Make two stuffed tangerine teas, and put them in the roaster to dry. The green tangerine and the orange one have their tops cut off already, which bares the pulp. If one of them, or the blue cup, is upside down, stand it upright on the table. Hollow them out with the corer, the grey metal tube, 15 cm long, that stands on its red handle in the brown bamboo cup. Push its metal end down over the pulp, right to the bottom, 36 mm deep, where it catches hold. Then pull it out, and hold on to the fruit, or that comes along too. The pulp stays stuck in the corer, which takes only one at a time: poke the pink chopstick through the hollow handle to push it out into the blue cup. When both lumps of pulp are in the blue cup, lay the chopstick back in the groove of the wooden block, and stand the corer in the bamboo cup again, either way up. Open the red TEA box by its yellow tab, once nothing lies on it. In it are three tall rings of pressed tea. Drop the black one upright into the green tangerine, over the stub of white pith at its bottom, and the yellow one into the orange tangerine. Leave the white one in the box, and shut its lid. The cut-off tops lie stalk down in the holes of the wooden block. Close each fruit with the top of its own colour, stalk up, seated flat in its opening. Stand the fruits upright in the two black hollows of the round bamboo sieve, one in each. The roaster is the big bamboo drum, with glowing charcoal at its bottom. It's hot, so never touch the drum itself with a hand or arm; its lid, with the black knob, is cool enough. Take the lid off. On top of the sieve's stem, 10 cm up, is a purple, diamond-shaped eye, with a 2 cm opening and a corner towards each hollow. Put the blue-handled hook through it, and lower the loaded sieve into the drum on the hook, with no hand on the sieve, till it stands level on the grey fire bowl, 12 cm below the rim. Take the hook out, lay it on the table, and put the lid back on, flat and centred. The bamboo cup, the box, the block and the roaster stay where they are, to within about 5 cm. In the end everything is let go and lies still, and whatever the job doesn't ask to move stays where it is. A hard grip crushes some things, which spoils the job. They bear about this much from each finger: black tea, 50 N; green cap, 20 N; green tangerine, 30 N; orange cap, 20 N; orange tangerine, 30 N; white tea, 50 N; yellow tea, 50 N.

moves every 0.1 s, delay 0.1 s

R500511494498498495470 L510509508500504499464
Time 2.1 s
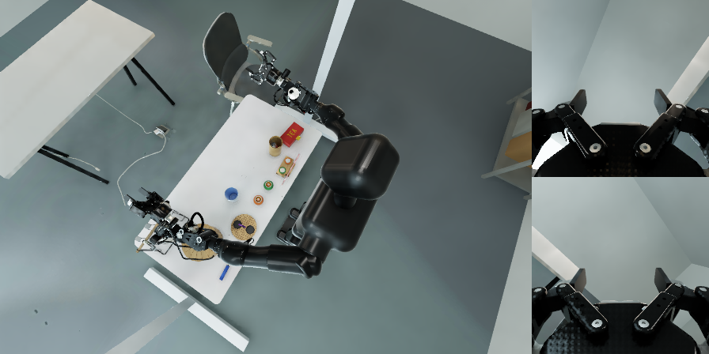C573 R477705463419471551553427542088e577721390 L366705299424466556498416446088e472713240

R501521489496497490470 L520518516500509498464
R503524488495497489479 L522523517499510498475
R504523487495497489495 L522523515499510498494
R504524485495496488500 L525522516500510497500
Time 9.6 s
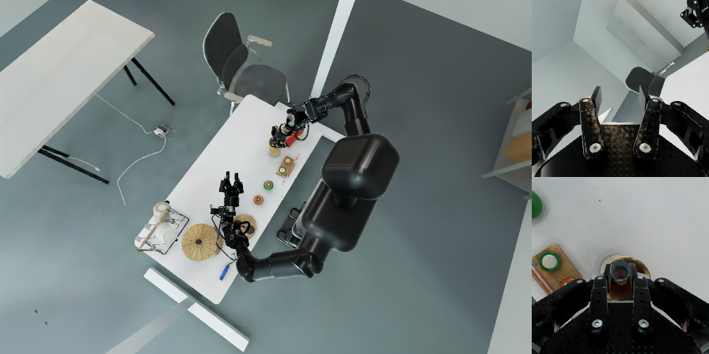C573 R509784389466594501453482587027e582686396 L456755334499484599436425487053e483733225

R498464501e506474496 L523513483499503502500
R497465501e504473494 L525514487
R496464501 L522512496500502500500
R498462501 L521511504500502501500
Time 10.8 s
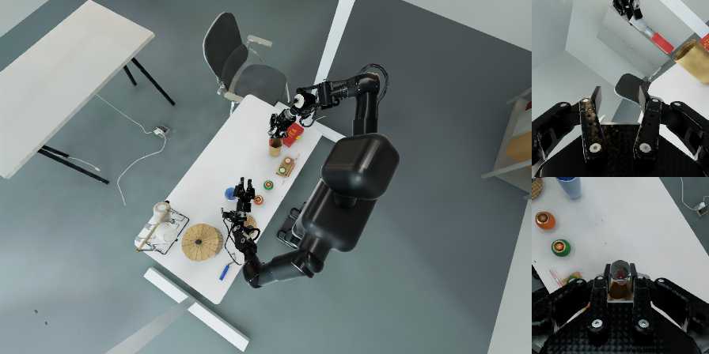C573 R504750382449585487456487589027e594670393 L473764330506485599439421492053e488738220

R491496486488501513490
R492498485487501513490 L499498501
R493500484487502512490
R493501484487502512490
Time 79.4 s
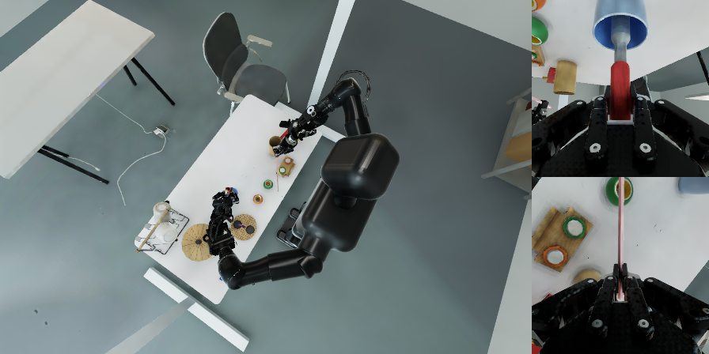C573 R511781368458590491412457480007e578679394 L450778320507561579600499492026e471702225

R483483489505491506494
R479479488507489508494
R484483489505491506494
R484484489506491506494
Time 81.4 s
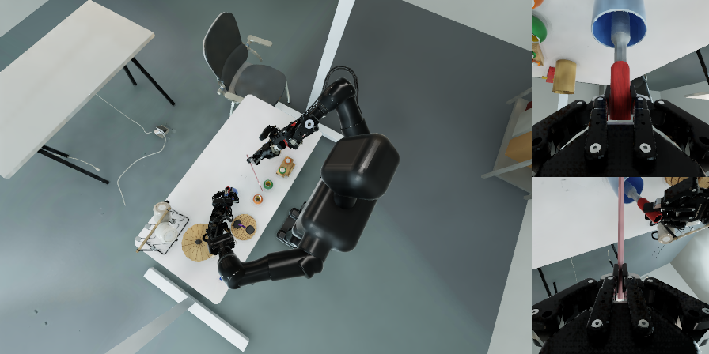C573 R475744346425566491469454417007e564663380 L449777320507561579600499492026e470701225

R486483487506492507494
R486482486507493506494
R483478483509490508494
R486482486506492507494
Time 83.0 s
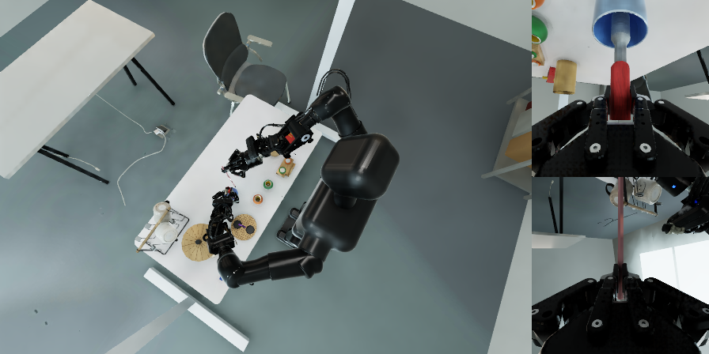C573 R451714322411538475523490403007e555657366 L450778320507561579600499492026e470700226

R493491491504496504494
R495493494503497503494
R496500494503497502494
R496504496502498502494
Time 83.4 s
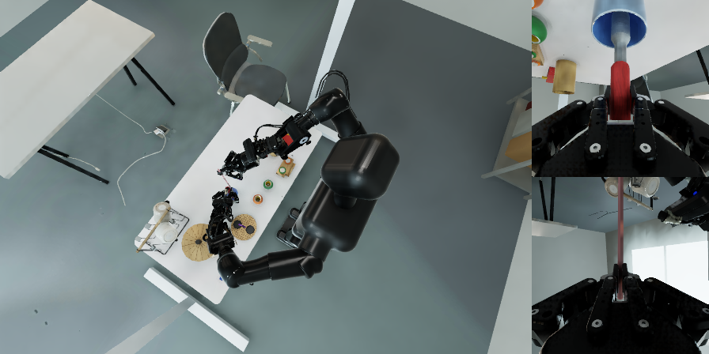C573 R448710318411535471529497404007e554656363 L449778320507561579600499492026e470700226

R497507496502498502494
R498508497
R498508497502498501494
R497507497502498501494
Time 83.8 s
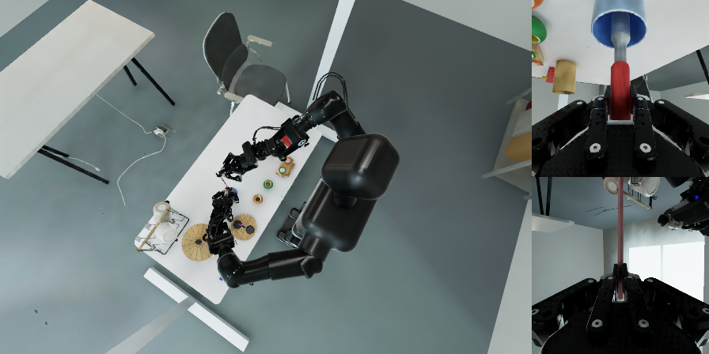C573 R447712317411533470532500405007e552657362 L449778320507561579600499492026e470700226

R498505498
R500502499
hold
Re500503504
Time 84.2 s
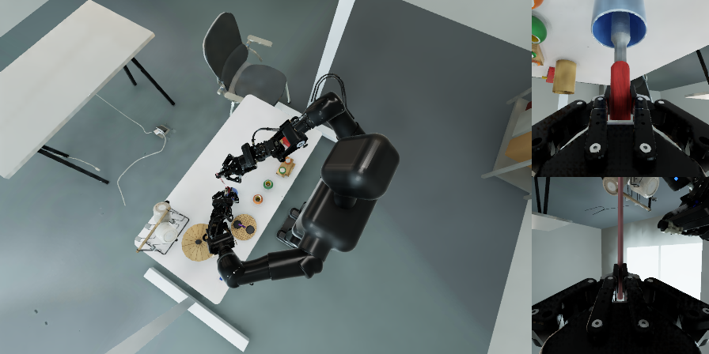C573 R446713316411533469533501406007e551658362 L449778320507561579600499492026e470700226

Re500503504
R500502502
hold
hold
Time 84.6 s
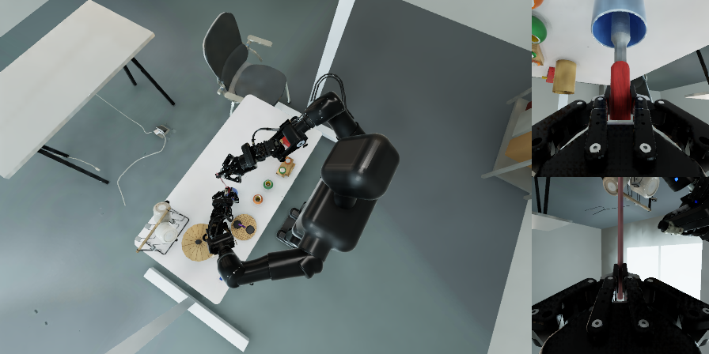C573 R446713316411533469533501406007e551659362 L449778320507561579600499492026e470700226

hold
hold
hold
R501504500
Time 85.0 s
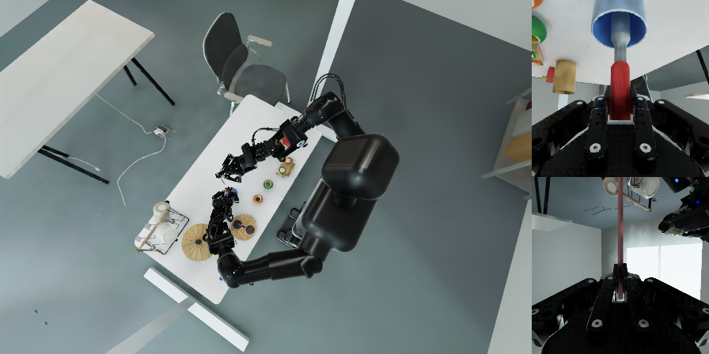C573 R446714316411533469533501406007e551659363 L449778320507561579600499492026e470700226

R501508500
R501507500
R501507500
R500507500
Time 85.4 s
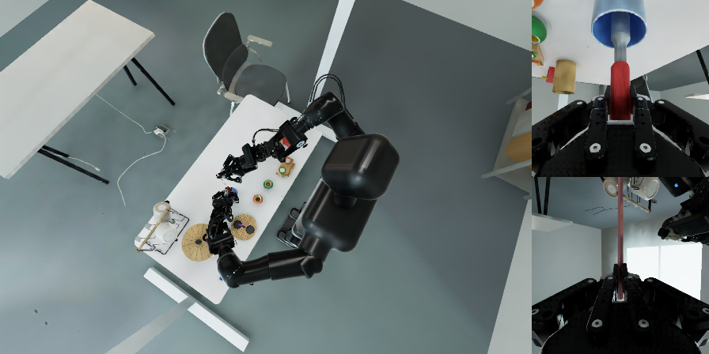C573 R447715316411533469533501406007e550660363 L449778320507561579600499492026e470700226

R500508500
R500507500
R500508500
R500507500e497508504
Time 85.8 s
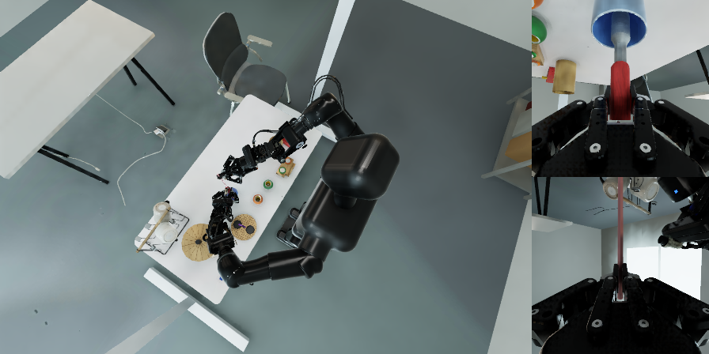C573 R447718316411533469533501406007e549661363 L449778320507561579600499492026e470700226

R501504499e498506505
R500501500
hold
hold
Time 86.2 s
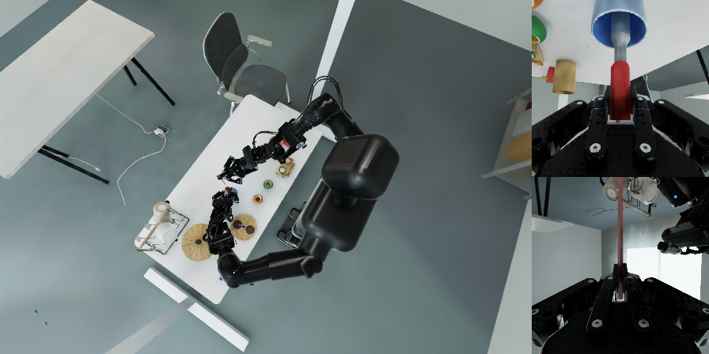C573 R447719316411533469533501406007e548663364 L449778320507561579600499492026e470700226

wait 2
R500515500
R500530500
R501529500
R501528499
R500532500
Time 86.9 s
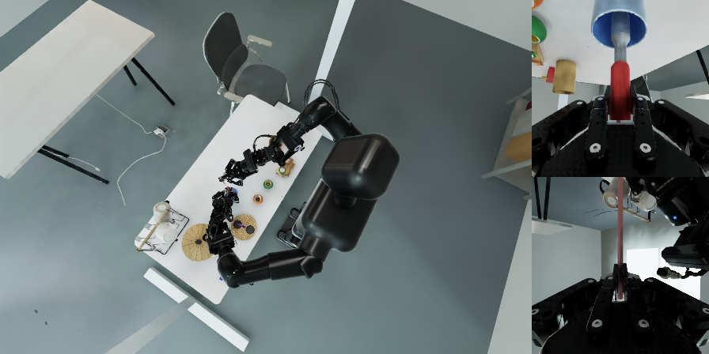C573 R446728316411533469533501406007e545668364 L449778320507561579600499492026e470700226

R501530500e492523505
R501528499e493525506
R500529501
R501528501
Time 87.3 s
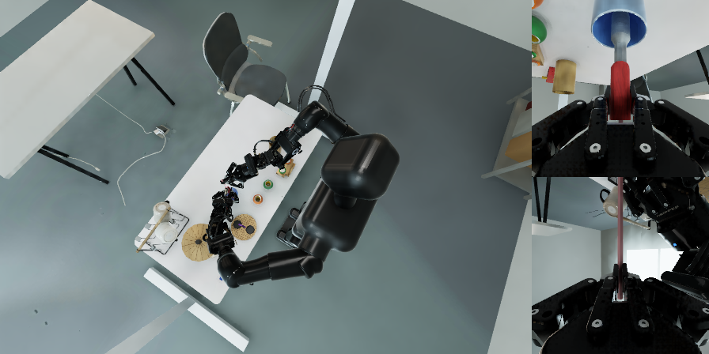C573 R446739316411533469533502406007e542676365 L449778320507561579600499492026e470700226

R501522500
R500518500
R501512499e500517507
R501510499e501518508
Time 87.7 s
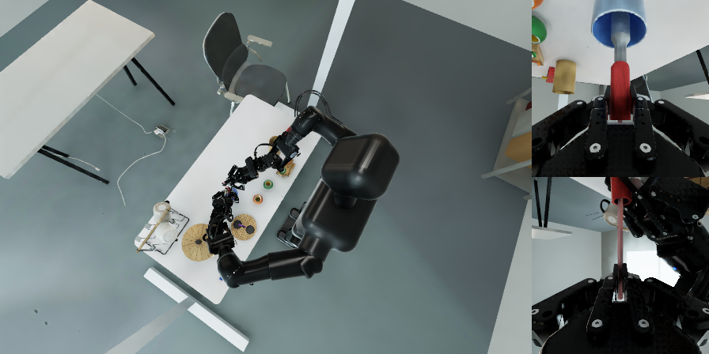C573 R447747316411533469533502406007e540683365 L449778320507561579600499492026e470700226

R500511502
R500513502
R501509501
R501506500
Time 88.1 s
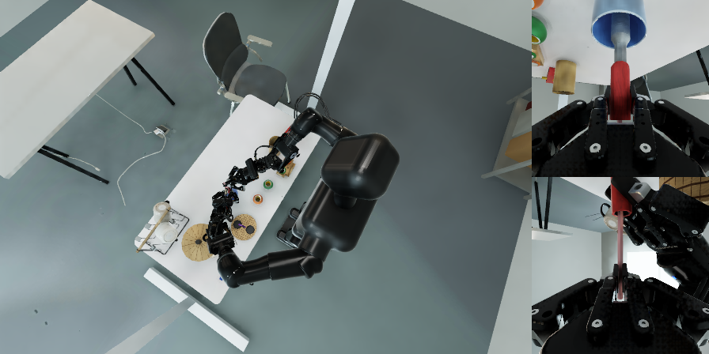C573 R446751316411533469533501406007e540688367 L449778320507561579600499492026e470700226

R500507500e501513505
R500509499e502515505
R500509502
R501507501
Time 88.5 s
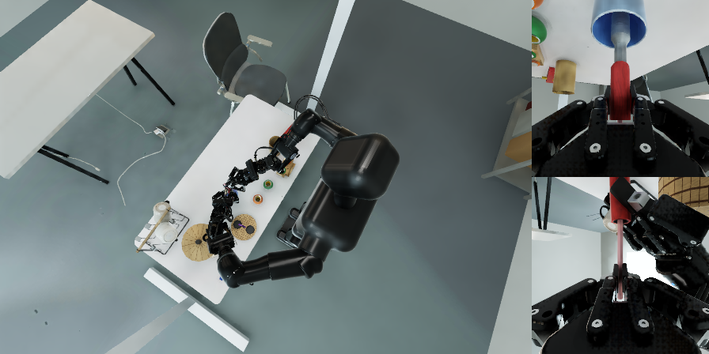C573 R446753316411533469533501406007e541691368 L449778320507561579600499492026e470700226

R500503499
hold
hold
hold
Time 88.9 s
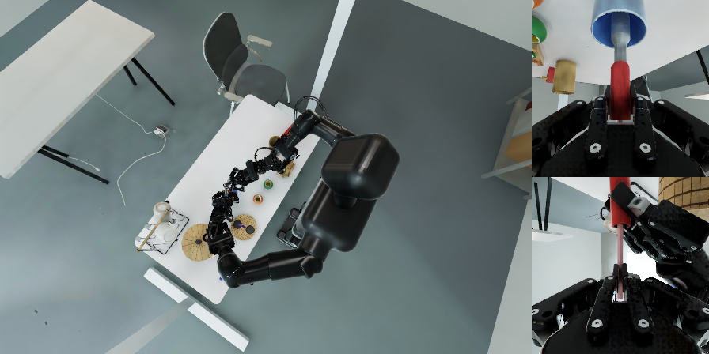C573 R446754316411533469533501406007e541692368 L449778320507561579600499492026e470700226

hold
R501486500
R500471501
R499461500
R499461501
R499461501e509481508
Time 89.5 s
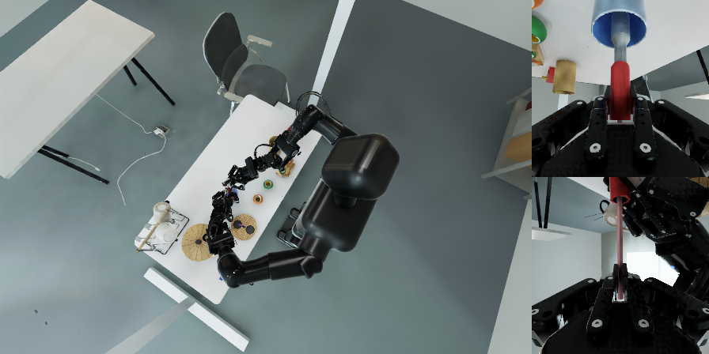C573 R447744316411534469533501406007e543685369 L449778320507561579600499492026e470700226

R498461502e510483508
R499462502
R499461501
R499461501
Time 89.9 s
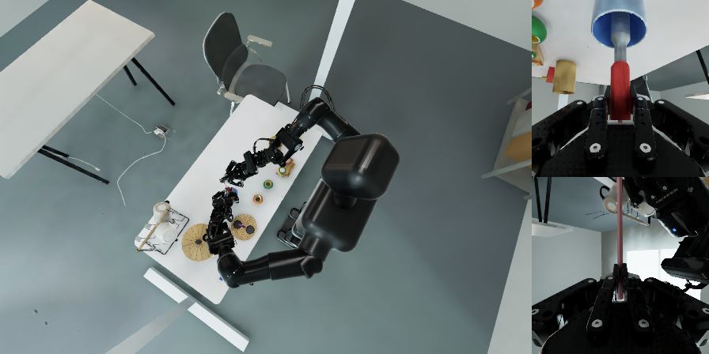C573 R447730316411534469533501406007e546678372 L449778320507561579600499492026e470700226

R499461502
R499460502
R499460502499501501494
R499473502
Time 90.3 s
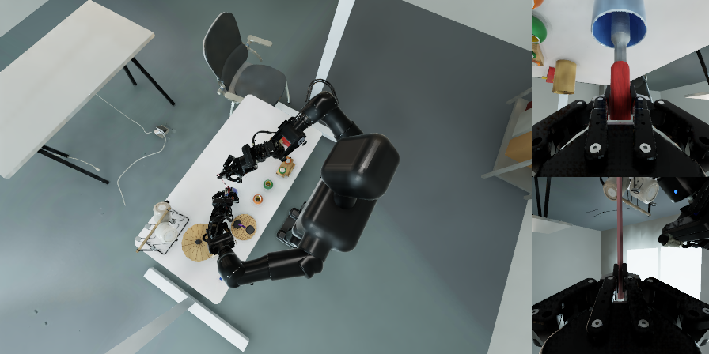C573 R447715317411534469533500406007e550671372 L449778320507561579600499492026e470700226

R501495515496505498494
R504510529493509493494
R504511528494508493494
R504512526494508494494
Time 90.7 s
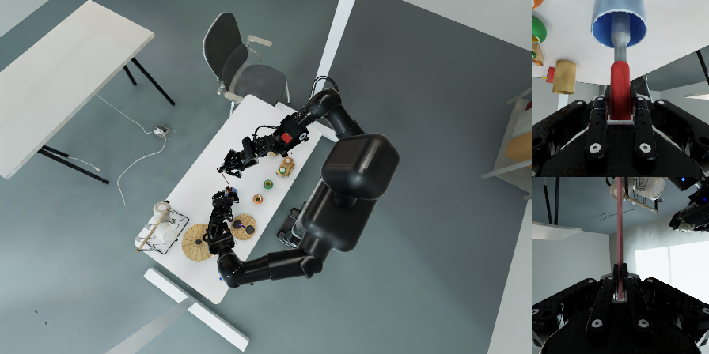C573 R447714324411537474525493403007e553669375 L449778320507561579600499492026e470700226

R505517527492509494494
R505517527493508494494
R506518528493508493494 L500489500
R507520530493510493494 L500477500
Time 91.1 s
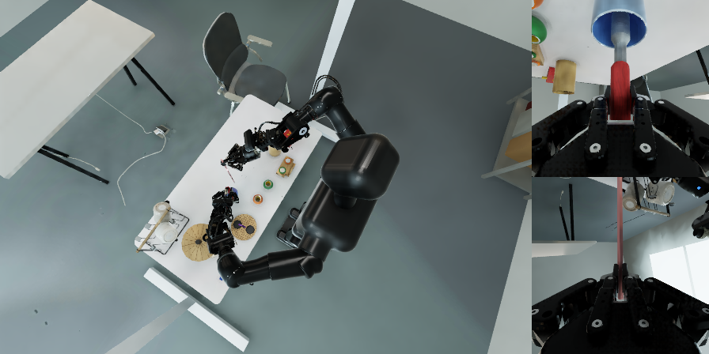C573 R450720334412542480513481403007e556672379 L450777320507561579600499492026e470699226

R507518527494509494494 L498475499
R508518525493508493494 L499475500500499499490
R509520528492509493494 L501474500500499497490
R508518527493509494494 L501475501501499497490
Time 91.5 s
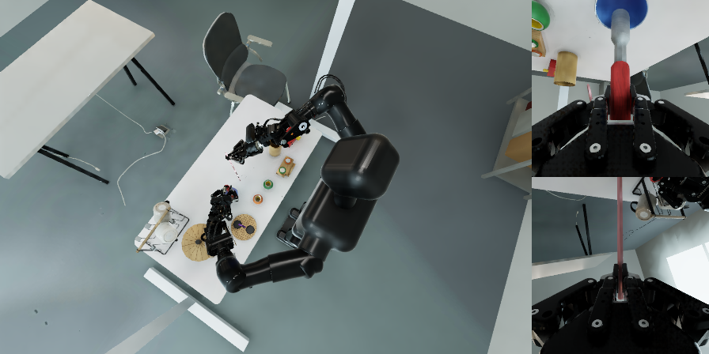C573 R453728344414549486499471404007e559675383 L450768321508561579600497493026e471695224

R510518526493509493494 L504484503502497493490
R513520526492510492494 L509491505502496488490
R511517524494509494494 L509496504502496488490
R513517523493509494494 L509498504502496488490
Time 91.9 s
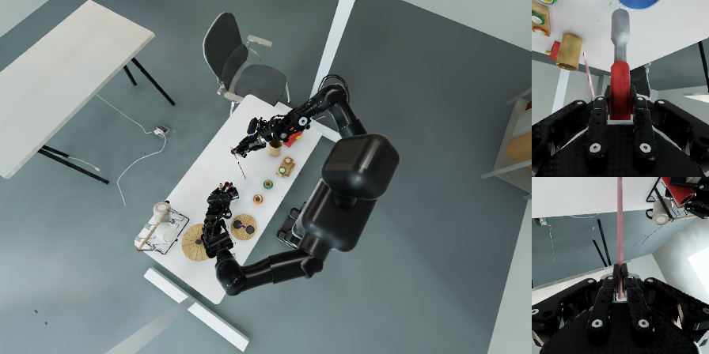C573 R458736355418556492483462409007e562677386 L452761323511557581599485497026e471692222

R516519524492510492494e510499506 L511499505502496486490
R513516520494508494494e508497504 L509500504501497488490
R513513518494508495494 L509500504501496488490
R518517519491510493494 L510498506502495485490
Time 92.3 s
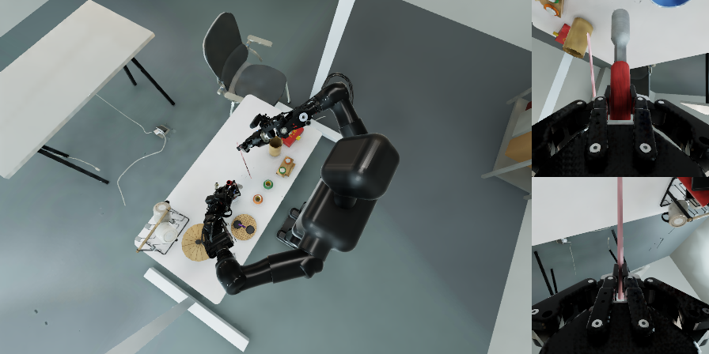C573 R464744363423564495467454418007e566678389 L456759325516552584594466502026e471695223

R515515517493508494494 L509500504502497488490
R517516515494508494494 L509501504502497488490
R521520516492511492494 L510499506502496485490
R517515512493508494494e506496502 L509500504501497489490
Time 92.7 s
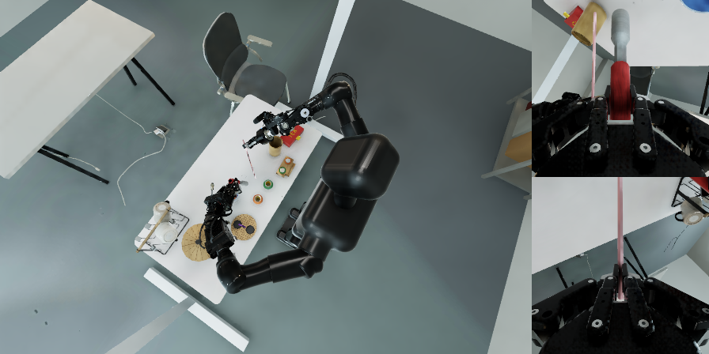C573 R472752370429571498451449429007e570679391 L460758327521545587585448506026e471697223

R518515511493508494494e507495501 L508501504501497489490
R522516512492510493494 L511499506502496484490
R517513510494508494494 L509500504502497488490
R519515509494508494494 L508501503502498489490e502515497
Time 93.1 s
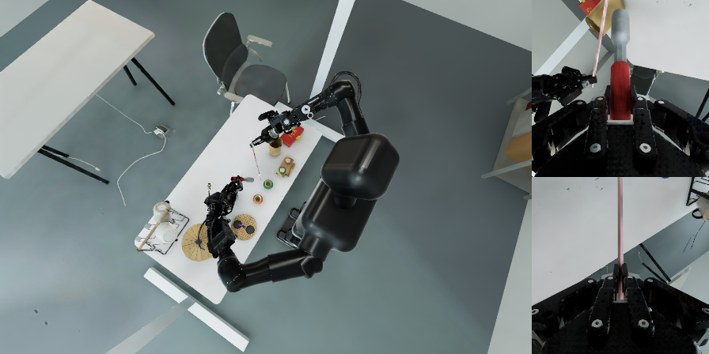C573 R479758373435576498441447439007e573679392 L463757329524540589576436509026e471700223

R524519509492510492494 L509499505502497485490e503518497
R520515508494508494494e506497501 L507503503501497488490
R520515507494508494494e505496501 L508503503501497488490
R523516506492510493494 L509500505502496484490
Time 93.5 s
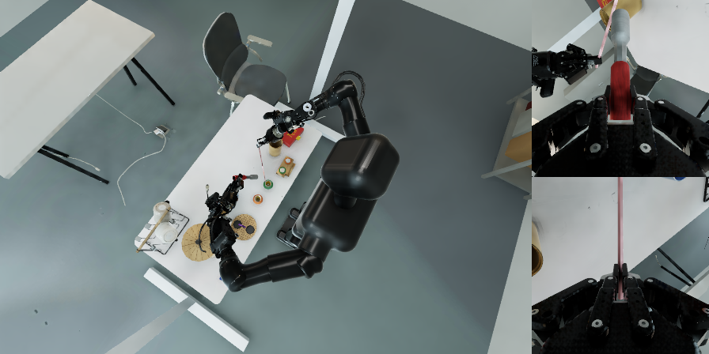C573 R488765376442581497429448453007e576680393 L465756331526533591564423509026e471704223

R518513506494508495494 L507501503501498488490
R521516506494508494494 L507501503501498488490
R526519505492510492494 L507498505503496485490e505519498
R522516505494508493494e504497501 L507501504502498488490e505519497
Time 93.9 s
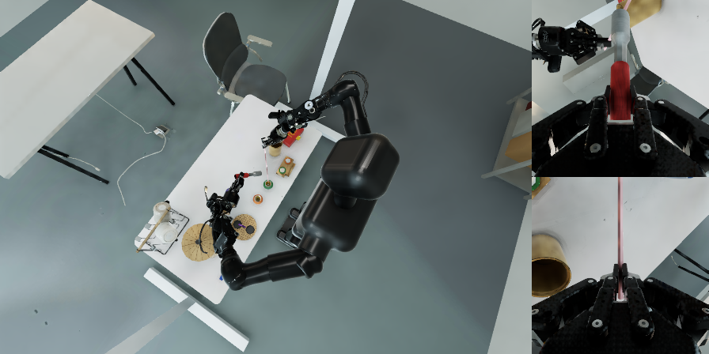C573 R496771377449586495420450467007e578680394 L468754333528525593548413510026e472708223

R521515505494508494494e503497500 L508504502501498487490
R524517504492510493494 L508502504502497485490
R520514503494508494494 L507501504502498488490
R522516504494508494494 L507501504502498488490
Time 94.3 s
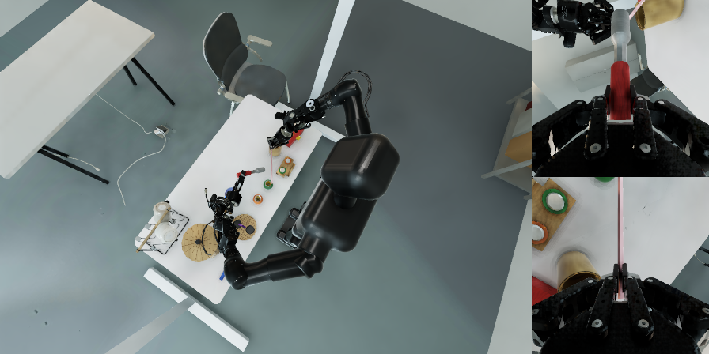C573 R506778378457590492412456483007e581681395 L470754335528518594530405509026e474714223

R526518504492511493494 L506498504503497485490e507518498
R522516504494509494494 L507501503501498488490e507518497
R522516504494508494494e502500500 L507504502501498487490
R526519504493510492494e502501501 L508500504503498485490
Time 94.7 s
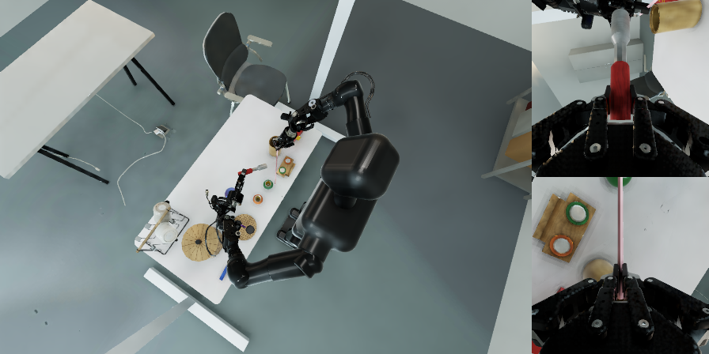C573 R515785379463592488407463498007e583683396 L472753337527510596513401507026e475719223

R520515504495508494494 L506500503502498488490
R521516503494509494494 L506500503502498488490
R527520503493511493494 L506499504503498485490e509517501
R524518504495509494494 L507501504503499488490e509517501
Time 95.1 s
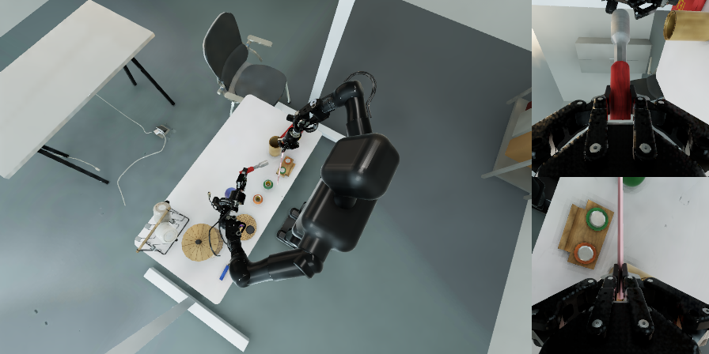C573 R524792380470594484405472514007e585685397 L473752338525502597494400504026e477723223

R523517503494509494494 L506503503502498487490
R526520503493511492494e500506501 L506500504503498485490
R524518503495509493494e498504500 L506499503503499488490
R521517502495508494494 L506500503503499488490
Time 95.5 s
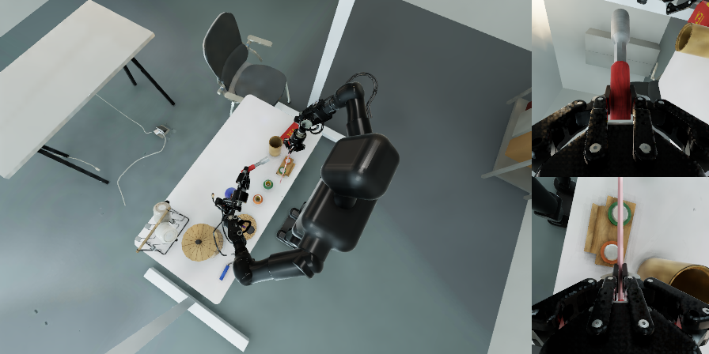C573 R535799380477595479406483529007e586688397 L475752340522494597476403500026e480728224

R525519501493511493494 L504500503503498485490
R524518502495509493494 L505501503502498487490
R519520502496507495494 L505500503502498488490
R515522501496506496494 L505499504503498487490e510513501
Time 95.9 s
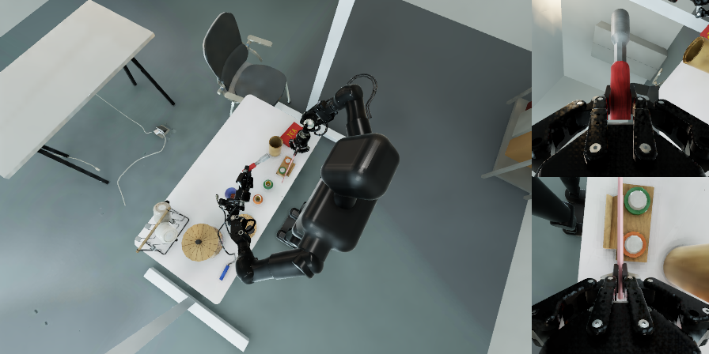C573 R544807381481595473410494543007e586692398 L477751341516487598457410495026e482732225

R514519501497505496494 L505500503503499489490e509513502
R508517500499503498494 L505501502503499490490
R503516500 L503501502502499491490
R501514498 L503500502502499492490
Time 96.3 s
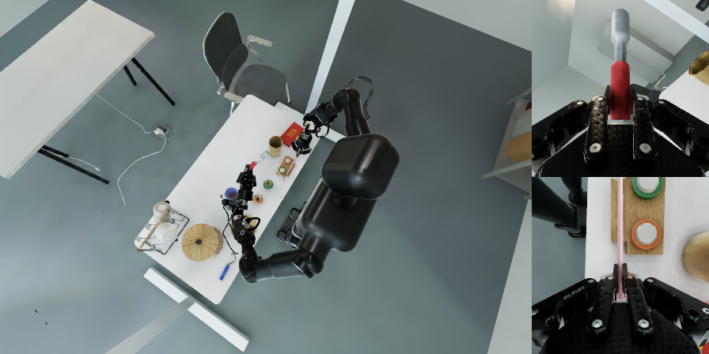C573 R548814381483595472412498547007e585697398 L478751342512482598446416491026e484735225

R500510499 L503500501501500494490
R499506499e492503498 L503500500501500496490
R499505500e492502498 L503500500501500497490
R498506500 L502500501501500496490
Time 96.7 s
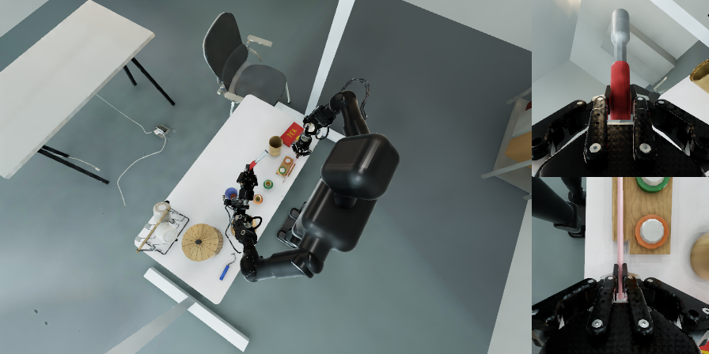C573 R548818380483594472412499548007e583700397 L478751343510480597440420490026e485736225

R498507500 L502500501501500496490
R500506499 L502501500
R499504499 L502501500
R499504500
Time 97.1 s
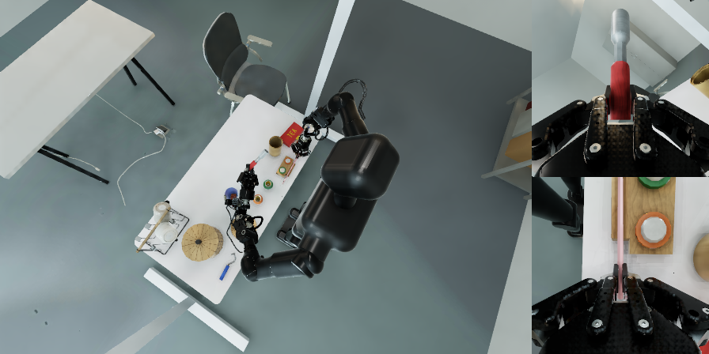C573 R548820381484595472412499547007e581701397 L478751343509479597437423489026e486737226

R499502500499500500524
R499500500499500500524
R498500500500500500519
R499500499500500500505
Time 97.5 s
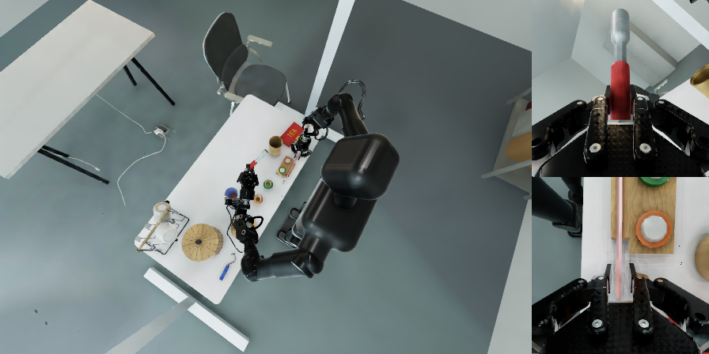C573 R548821381484594471412499547029e581702397 L479751343509479597437423489026e486737226

hold
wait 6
R502486505501500501500
R503471509
R503475510
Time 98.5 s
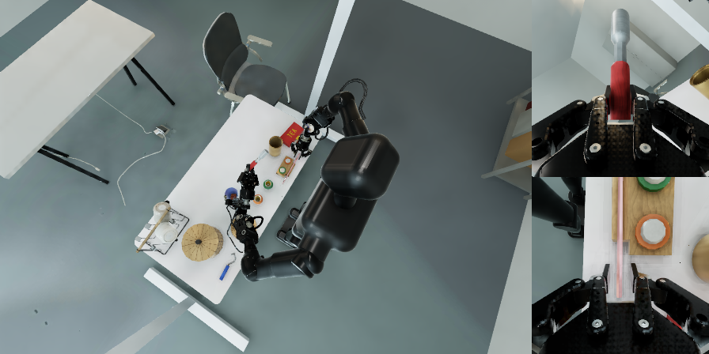C573 R548818381483594471412499547029e583700397 L479751343509479597437423489026e486737226

R495479507504495506526
R490479503508489511526
R485479500509489513517
R485481498509489513500
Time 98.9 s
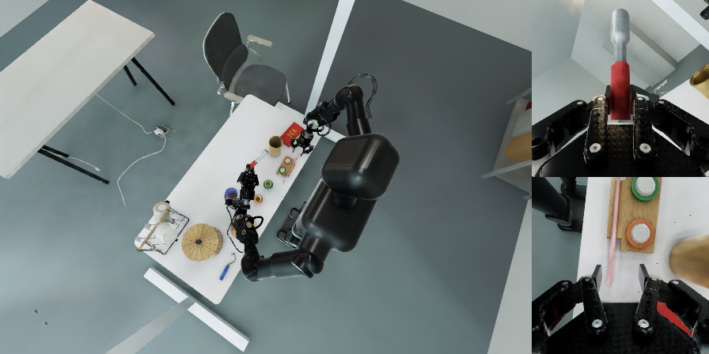C573 R545809383476594477408486537053e588692398 L479751343509479597437423489026e486737226

R486482497510489512500
R486482496510489512500
R486481495509489513500
R486481496509489513500
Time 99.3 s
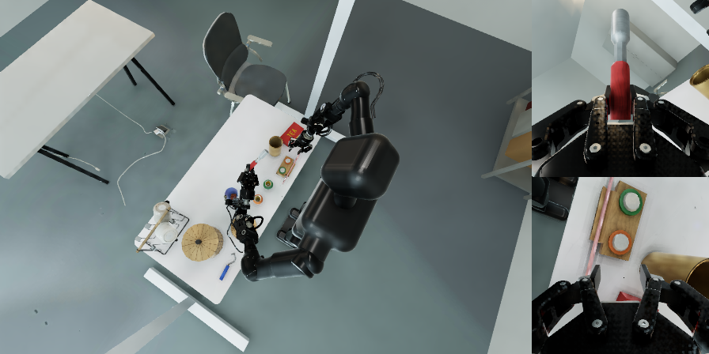C573 R539801382462592486408465518055e592687398 L479751343509479597437423489026e486737226

R487481496509489513500
R487481495510489513500
R488481494510489512500
R488480493509489512500
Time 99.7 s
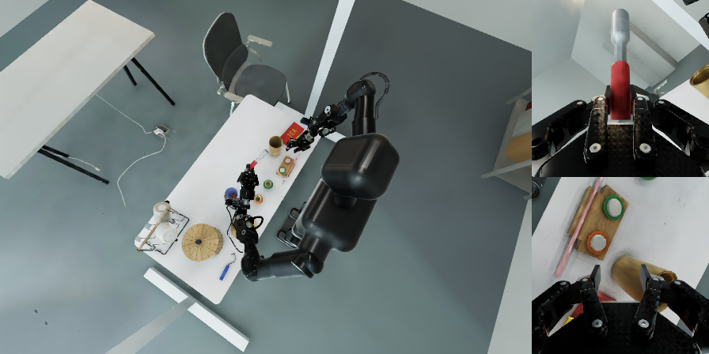C573 R533793381448585492415447496055e597684397 L479751343509479597437423489026e486737226

R488479494510490513500
R488479494510490513500
R489479493509489512500
R489479493510490512500
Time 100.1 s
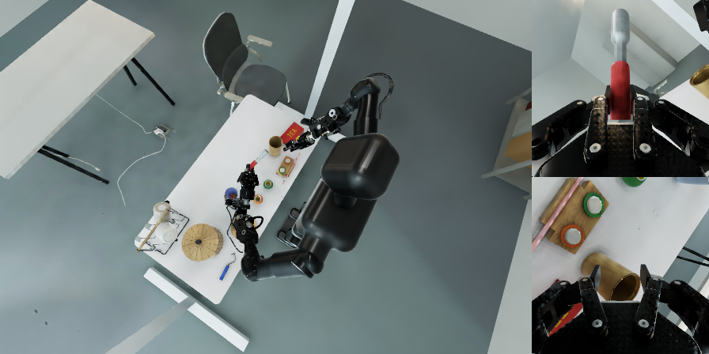C573 R527785378434575494428435475055e600683397 L479751343509479597437423489026e486737226

R489479493510490513500
R489479491510489513500
R490479493510490512500
R490479492510490512500e509501499
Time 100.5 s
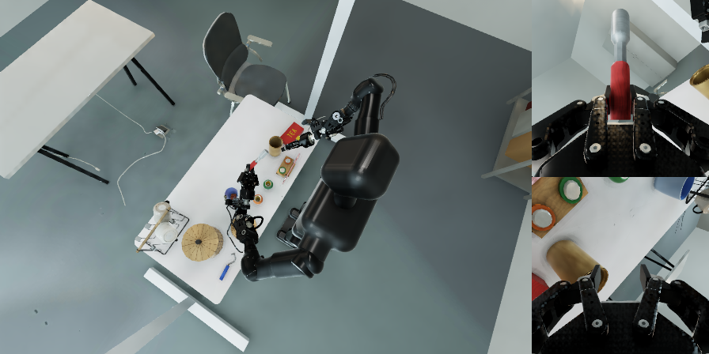C573 R522775375422563494447429454055e603682396 L479751343509479597437423489026e486737226

R490478492510490513500e509502499
R492479492510490512500
R492479491510490512500
R492478491510490512500
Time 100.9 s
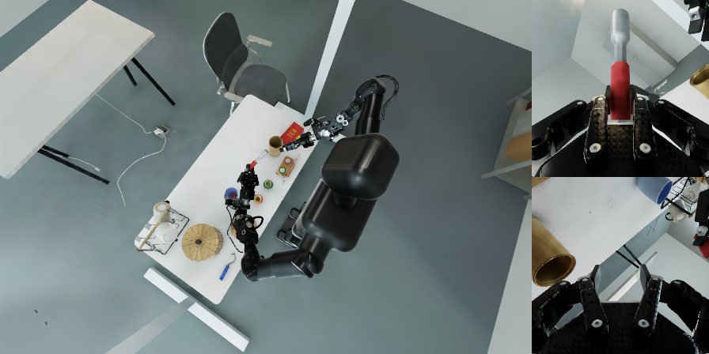C573 R517765371412547489471431434055e605682396 L479751343509479597437423489026e486737226

R492479491511490512500
R492478491511490513500
R492478489510490513500
R493479490510490512500e507505500
